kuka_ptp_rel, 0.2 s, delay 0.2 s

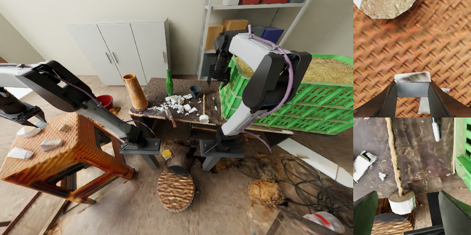R joints 9 82 85 -70 10 22, 288 -203 209, 40 -11 -91, -26 -97 1, 63. L joints 90 113 116 -67 3 12, 4 671 192, 6 43 -90, 98 -21 -4, 30. Camera -248 -1 547, 65 5 -76, 4 -100 -3

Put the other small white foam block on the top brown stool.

R: GRIP(63.1)
L: PTP_REL {A1 -0.25, A2 -0.65, A3 -3.89, A4 3.14, A5 -0.33, A6 0.00}
L: GRIP(25.9)
